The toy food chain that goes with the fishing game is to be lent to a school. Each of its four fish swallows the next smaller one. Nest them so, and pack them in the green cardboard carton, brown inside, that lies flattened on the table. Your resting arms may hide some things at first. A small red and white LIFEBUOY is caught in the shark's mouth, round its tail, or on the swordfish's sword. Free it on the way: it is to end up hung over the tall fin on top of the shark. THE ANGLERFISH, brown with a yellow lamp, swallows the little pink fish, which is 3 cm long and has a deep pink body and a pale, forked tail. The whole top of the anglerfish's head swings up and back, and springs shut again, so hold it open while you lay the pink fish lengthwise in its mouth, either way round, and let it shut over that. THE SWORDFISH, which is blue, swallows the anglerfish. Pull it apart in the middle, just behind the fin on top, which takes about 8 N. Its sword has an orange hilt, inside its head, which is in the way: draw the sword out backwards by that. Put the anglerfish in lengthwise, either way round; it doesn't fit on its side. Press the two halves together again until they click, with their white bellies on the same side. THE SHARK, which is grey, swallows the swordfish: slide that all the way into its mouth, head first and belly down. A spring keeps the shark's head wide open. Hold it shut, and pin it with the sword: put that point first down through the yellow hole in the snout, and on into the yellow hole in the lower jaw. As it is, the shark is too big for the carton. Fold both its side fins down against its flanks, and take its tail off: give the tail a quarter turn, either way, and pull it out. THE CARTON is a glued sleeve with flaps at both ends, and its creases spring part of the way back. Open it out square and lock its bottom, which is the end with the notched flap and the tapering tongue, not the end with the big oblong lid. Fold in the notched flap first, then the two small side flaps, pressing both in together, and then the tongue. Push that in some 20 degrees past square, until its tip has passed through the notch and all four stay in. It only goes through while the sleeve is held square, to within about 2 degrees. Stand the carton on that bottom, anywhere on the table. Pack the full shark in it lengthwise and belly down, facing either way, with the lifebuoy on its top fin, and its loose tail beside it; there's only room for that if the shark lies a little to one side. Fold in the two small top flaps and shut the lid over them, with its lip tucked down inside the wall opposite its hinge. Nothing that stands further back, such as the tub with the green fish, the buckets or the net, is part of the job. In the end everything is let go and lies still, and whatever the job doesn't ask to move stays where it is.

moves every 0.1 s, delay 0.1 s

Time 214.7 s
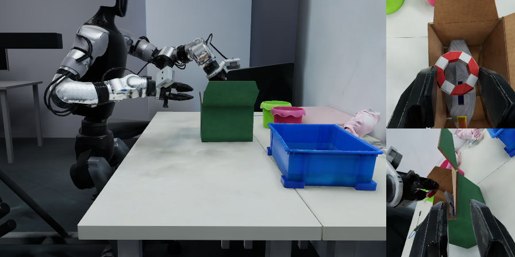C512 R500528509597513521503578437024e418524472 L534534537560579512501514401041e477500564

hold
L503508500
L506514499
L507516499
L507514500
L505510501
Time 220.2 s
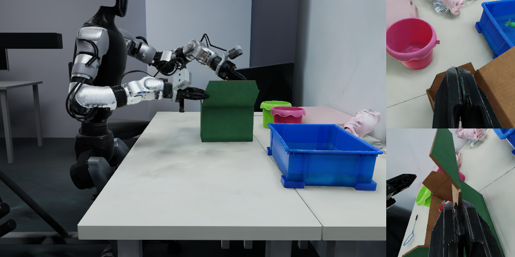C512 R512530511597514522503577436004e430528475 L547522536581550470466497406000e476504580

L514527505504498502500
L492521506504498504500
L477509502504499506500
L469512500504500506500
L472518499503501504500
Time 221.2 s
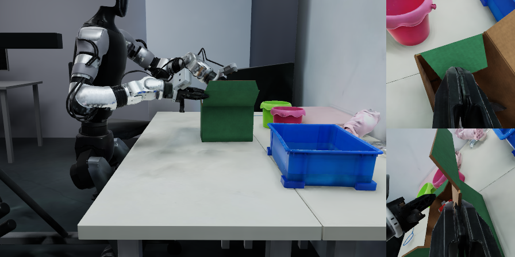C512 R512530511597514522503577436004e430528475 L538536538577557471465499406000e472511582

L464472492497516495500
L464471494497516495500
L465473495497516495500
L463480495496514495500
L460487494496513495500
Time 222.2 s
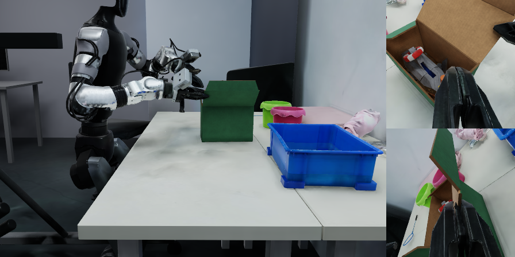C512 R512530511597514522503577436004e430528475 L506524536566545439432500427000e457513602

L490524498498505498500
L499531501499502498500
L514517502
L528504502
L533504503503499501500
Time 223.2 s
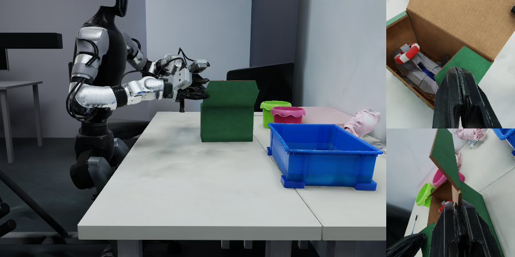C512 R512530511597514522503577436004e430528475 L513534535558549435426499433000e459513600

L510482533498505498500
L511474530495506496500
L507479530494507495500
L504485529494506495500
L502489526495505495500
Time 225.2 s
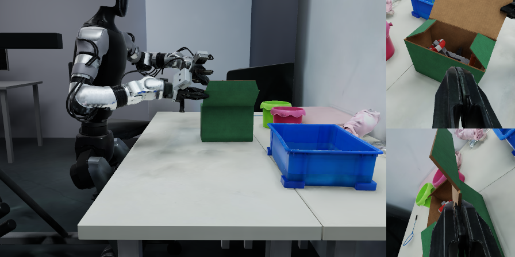C512 R512530511597514522503577436004e430528475 L514524558546537419414497450000e450503612

L504499506
L503499504
L502499502
hold
hold
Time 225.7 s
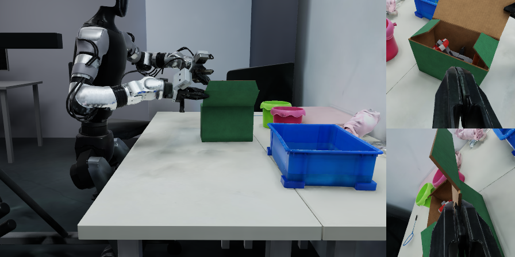C512 R512530511597514522503577436004e430528475 L515524560547537420414498449000e450503612

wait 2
R500497503493502498500
R499494505486504496500
R499492509480504494500
R498491511479503493500
R498492511478503493500
R497493511478503493500
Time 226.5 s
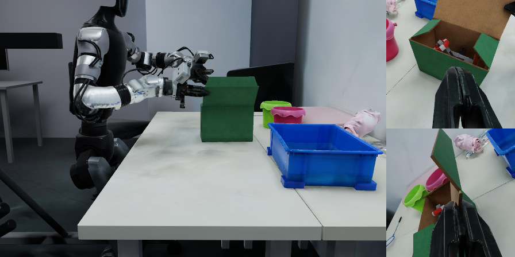C512 R513528513598512513503560420004e433529477 L515524560548537420414499448000e450503612

R497494512478502493500
R498494512479502493500
R498495513479502493500
R498497513479502493500
R498498513478501493500
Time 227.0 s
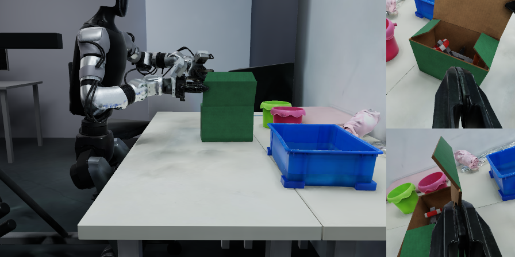C512 R512525517600505507505532405004e437529479 L515524560548537420414499448000e450503612

R498499513478501493500
R498500513478500493500
R498500514478500493500
R498501514478500493500
R498501513478500493500
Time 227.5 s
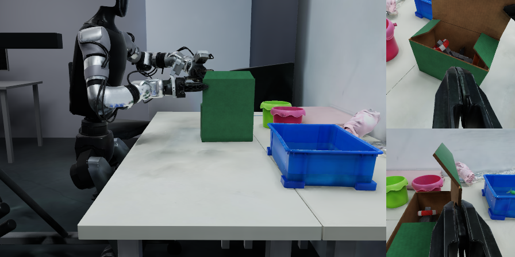C512 R512524521600498506506503400004e441529481 L515524560547537420414499449000e450503612

R497503513479499493500
R497503514479498493500
R498504514479498493500
R498504514478498493500
R498505513478498493500
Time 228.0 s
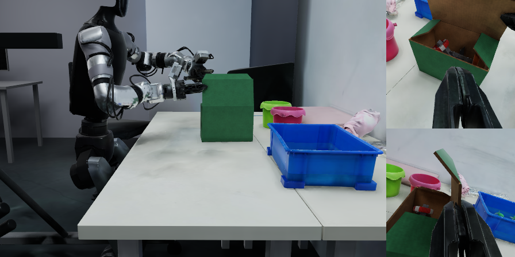C512 R512524527599489510506468406004e446528481 L515524560547537420414499449000e450503612

R498506512478497493500
R498506512479497493500
R498507512479496493500
R498505509486497496500
R498506508487497497500
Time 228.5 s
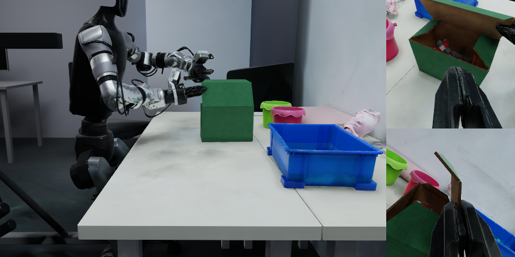C512 R512526531597484518505440420004e450526482 L515524560547537420414499449000e450503612

R498505507487497497500
R499505508486497496500
R499505507487497496500
R499505507487497496500
R499505507487497496500
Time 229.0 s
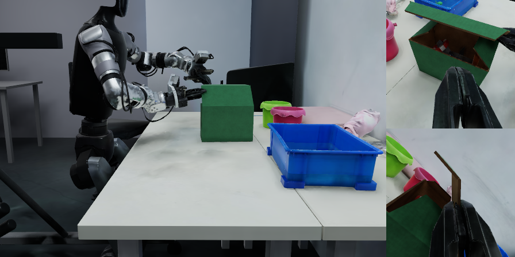C512 R511528533596484524504426433004e452525482 L515524560547537420414499449000e450503612

R499504506489497497500
R499503504493498499496
R499502503497499500500e497502501
R499500502e496503501
hold
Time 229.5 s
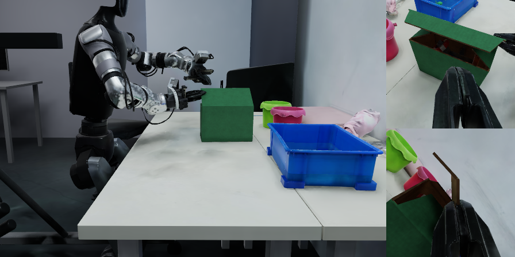C512 R511530534595484528504419441002e453524482 L515524560547537420414499449000e450503612

hold
hold
hold
hold
hold
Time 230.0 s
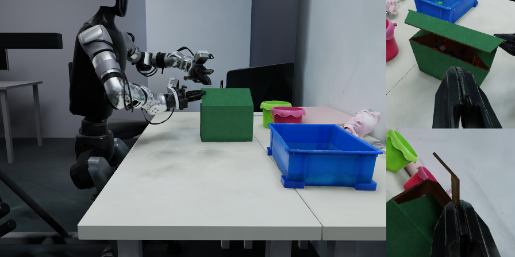C512 R511530535595484528504419442002e452525482 L515524560547537420414499449000e450503612

hold
hold
L502499486502503501500
R500500500 L504498471505507502500
L502502475505506503500
L500508475506506506500
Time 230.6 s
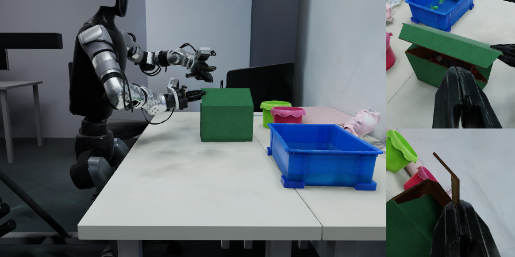C512 R511530535595484528504419442002e452525482 L516521554544538418412501453000e454503610

L502506472506507505500
R500501500501500500499 L502505476505506504500
R500501500500499500499 L500515495501502503500
R500502501 L498521506497500501500
R499503503497499500499 L500520503491501497500
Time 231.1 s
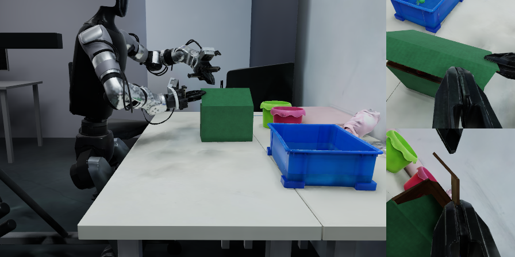C512 R511530535595484528504419441002e452525482 L517524546536544418409499459000e461503605

R499504503495499500499 L501516499489501495500
R499504503495500500499 L502512499492500496500
R499504503496500500499 L501510498494500496500
R499503503497499500499 L500510497494500497500
R499503503497499500499 L500510496494500497500
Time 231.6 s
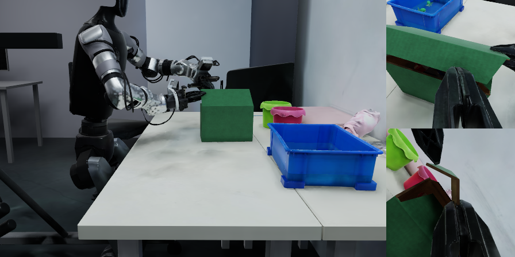C512 R511530535595484529503416445002e453525482 L517529546538531413409499460000e457510604

R499503503497499501499 L499510497494500498500
R499503502 L499507498496500499500
R499503502497499501499 L499507497497501500500
R499503503497499501499 L498508495497501500500
R499503503496499500499 L498509494496501499500
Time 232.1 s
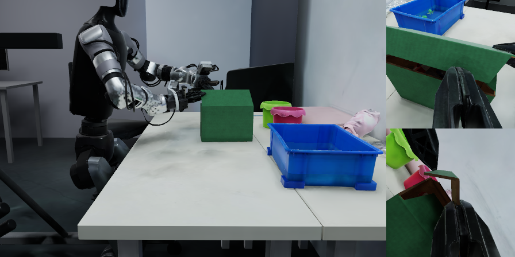C512 R511531535594485529503415448002e453525482 L518532546540523411409499459000e456513602

R499503502497499500499 L497507494496501499500
R499502502 L497505495
R499502501 L497504496
R499502501 L497504496
R500502501 L497503496
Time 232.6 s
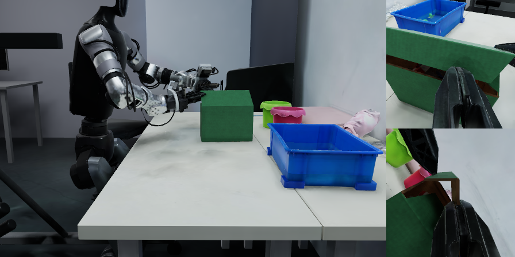C512 R511531536594485530502413450002e453524482 L518533545540519411409500459000e456515601

R500501501 L497503496
L497503497
L497503497
L498502498
L498501499
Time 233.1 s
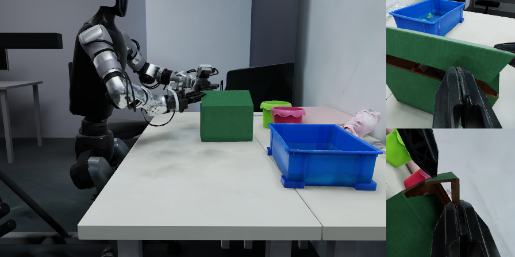C512 R511531536594485530502413451002e453524482 L518533544540519410409499459000e456516600

hold
hold
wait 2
R500502501499500501499 L500501499
R499502502498500501499 L500502498
R500504503494500500499 L500504498
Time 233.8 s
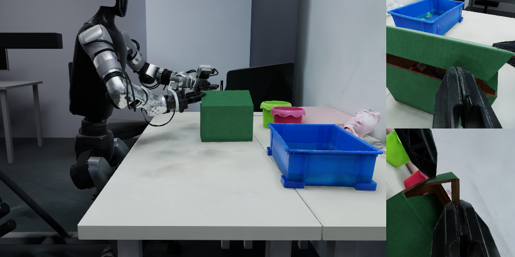C512 R511531536594486530502413451002e454524482 L517534544539520410408499460000e456516600

R499506503491500500499 L501505500
R499508504488500500499 L501505501
R499509504487500500499 L501505501
R500510504486500500499 L501503500
R500510503485500500499 L501501500
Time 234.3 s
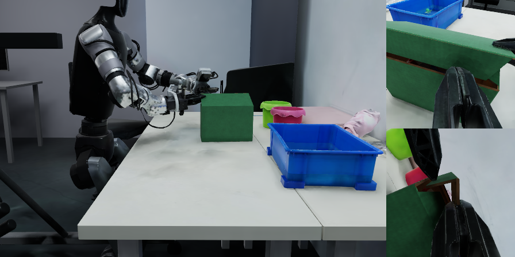C512 R511533537594489532501406465002e455524483 L517537544539521410409498460000e456517600

R500508501490500501499
R500505499495500501499 L501497499
R500503498 L504492509503497500500
R500503499 L507487519506494502500
R500503499 L510482515510491505500
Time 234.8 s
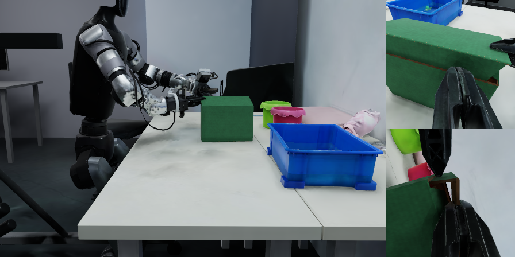C512 R511535537594492533501403474002e457523484 L517537546539524411409499459000e456516600

R500503499 L513480507511489506500
R500503499 L513480499512489507500
R500503499 L513483499512488508500
R500503499 L513493497512489509500
R500503499 L511502495512491509500
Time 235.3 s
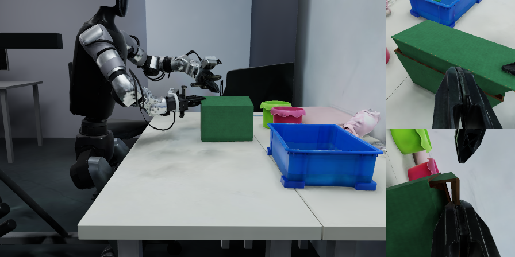C512 R511535537594492533501403474002e457523484 L522529547548542423415500447000e460507604

R500503499 L510506495510493508500
R500503499 L507506499507495505500
R500503499 L508505502506495504500
R500503499 L508503501505495504500
R500503499 L509501500505495503500
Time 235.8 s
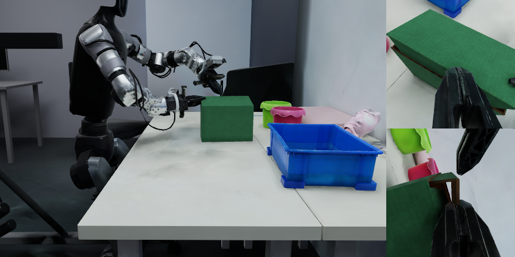C512 R511535537594492533501403475002e457523484 L524531543547555431418499443000e466504599

R500503499 L508501501505495503500
R500503499 L508501501505495503500
R500503499 L508501500504495503500
R500503498 L508501500504496502500
R500503498 L507500503502496501500
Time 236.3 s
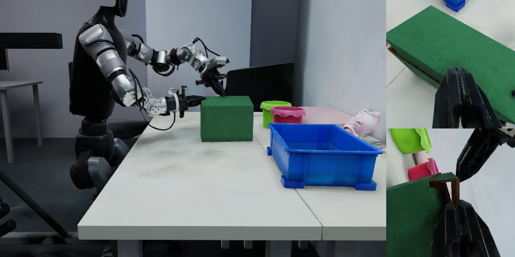C512 R511535537594492533501403475002e457523484 L526532541546562437420499440000e469503596

R500503499 L506498505501497500500
R500503499 L505497505
R500503499 L505497504
R500503499 L505496504
R500503499 L505496504
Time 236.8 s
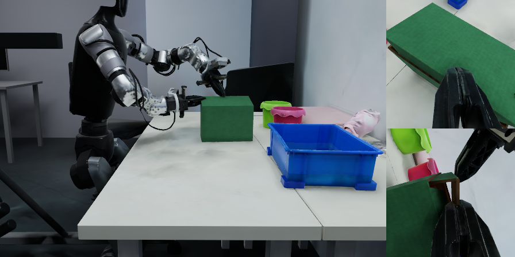C512 R511535537594492533501403475002e457523484 L526533541546564438421499439000e470503595

R500503499 L503497503
R500503499 L503497502
R500503499 L502497501
R500503498
R500503499
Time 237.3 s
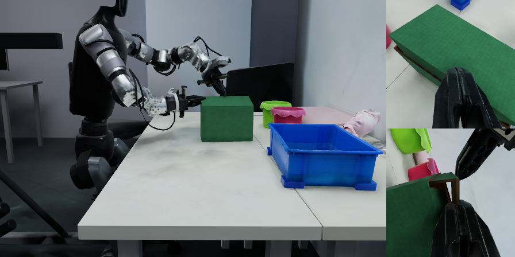C512 R511535537594492533501403475002e457523484 L527532541547564439422499438000e470502595

R500503499
R500503499
R500503499 L500503500
R500503499 L500507501
R500500499500500500514 L500506501
R500498500500500500508 L500505500
R486499495 L500504500
R473502488 L500504500
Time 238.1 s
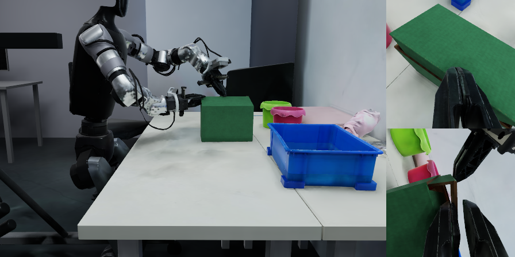C512 R510535538594492534502403474010e456523484 L527533542548563439422499438000e470503595

R473500487 L499503499
R482497478 L499503500
R488494468501501497500 L499502500
R489495459501501497500
R491494474502500497500
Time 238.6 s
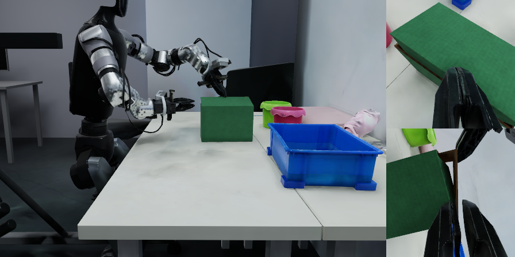C512 R501537528594496533504403476009e450522476 L527533542548563439422499438000e470503595

R496493489502500497500 L499507499501500501500
R499494498502500497500 L499513499502500501500
R500496497 L500517499503500502500
R501496497 L500519501503499503500
R501497496 L500513501502499502500
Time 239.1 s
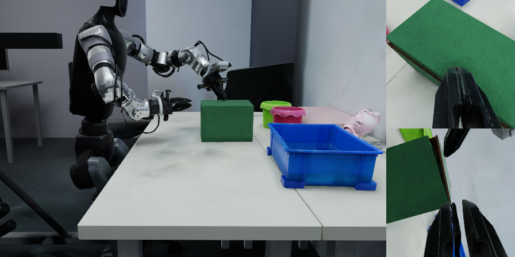C512 R499536525594494535503404473009e448520471 L527537541547565440422500438000e470504594

R501497496 L500506501
R501498497 L496494507499498500500
R501499498 L493483513496497498500
L491473516494496496500
L491464511492497494500
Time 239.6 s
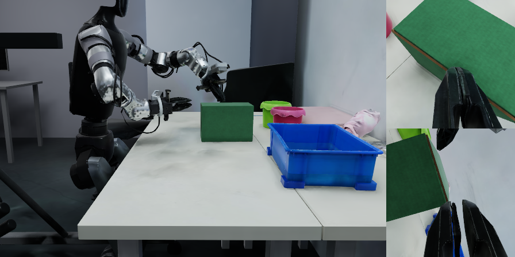C512 R499536524594492534502404474009e448520471 L526536545549564441424500436000e468504597

L485470515492496494500
L479481523493495494500
L478487525493495494500
L486484512494497494500
L489485509494498494500
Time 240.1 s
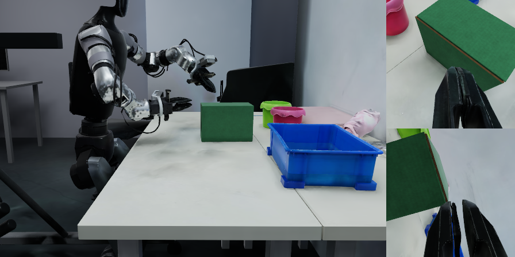C512 R499536524594492534501404474009e447520471 L519530554557557441429499430000e458504607

L490488510495498495500
L490491513496497496500
L493489509496498496500
L494491508497498496500
L495493507498498497500
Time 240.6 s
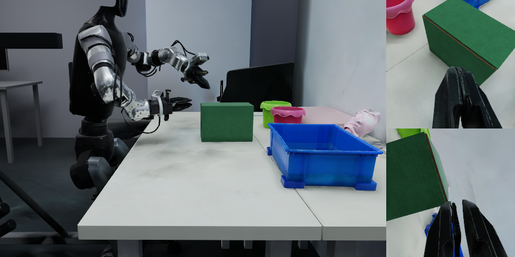C512 R499536524594492534501404474009e447520471 L514528560562551440431499427000e449504612

L496494506498499498500
L497494505498499498500
L496496505
L496496505498499498500
L496496505
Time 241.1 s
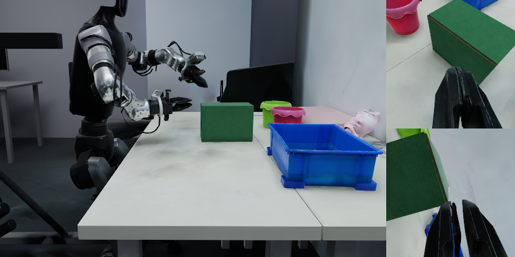C512 R499536524594492534501404474009e447520471 L512527562565548441433500426000e445503614

L498495503
L499496502
L500497501
hold
hold
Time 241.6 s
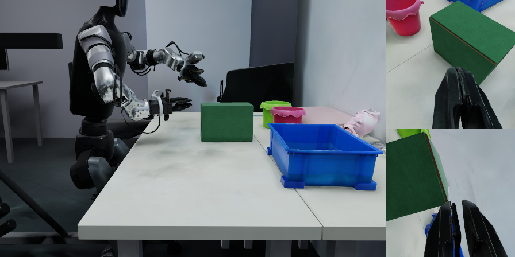C512 R499536524594492534501404474009e447520471 L511526564566546441434500425000e443502615

hold
hold
hold
hold
hold
R498500499500500501540 L500501500500500500540
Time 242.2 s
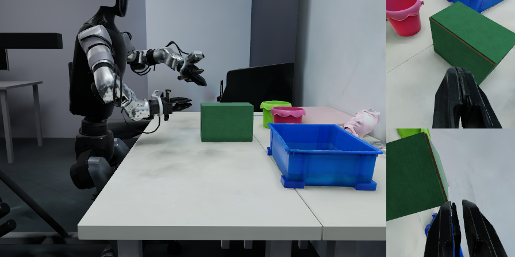C512 R499536524594492534501404474009e447520471 L511525564566546441434499425000e443502615

R496500498500500501540 L500500500500500500540
R494500498500500500537 L500500500500500500540
R494500500500500500518 L500501500500500500530
R496500501500500500507 L500501500500500500517
R498500501 L500500500500500500506
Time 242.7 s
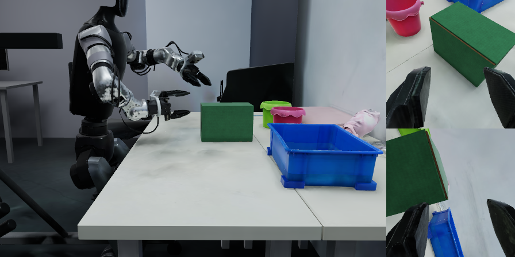C512 R498536523594493533501403474059e447520471 L511525564566546441434499425056e443502615

R498500501
R498500501
R498500502
hold
hold
hold
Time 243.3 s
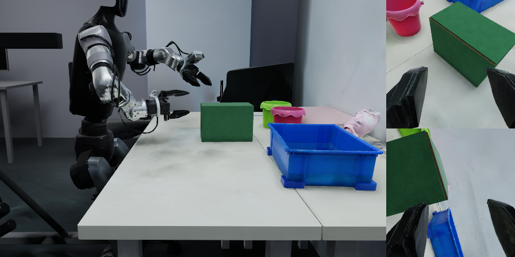C512 R497536523594493533501403474059e446520471 L511525564566546441434499425060e443502615

hold
hold
hold
hold
hold
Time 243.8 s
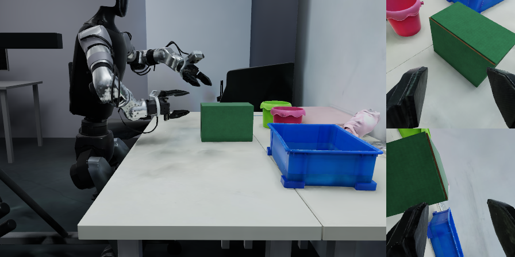C512 R497536523594493533502403474059e446520471 L511525564566546441434499425060e443502615

hold
hold
hold
hold
hold
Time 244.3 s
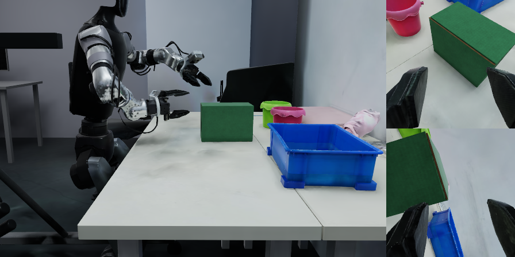C512 R497536523594493533502403474059e446520471 L511525564566546441434499425060e443502615

hold
hold
hold
hold
hold
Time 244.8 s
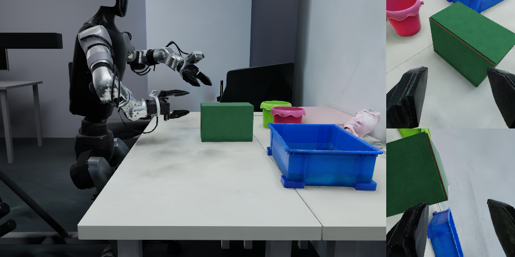C512 R497536523594493533502403474059e446520471 L511525564566546441434499425060e443502615

done
